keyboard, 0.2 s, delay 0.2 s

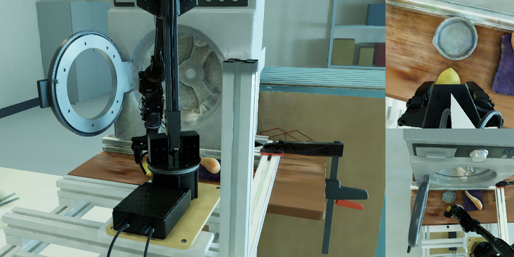R -99 350 891, -6 97 22, 99 8 -8, 50. Camera 392, 0 29 96, 100 0 0

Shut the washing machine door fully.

> a16 r40 s6 q6 l1 x9
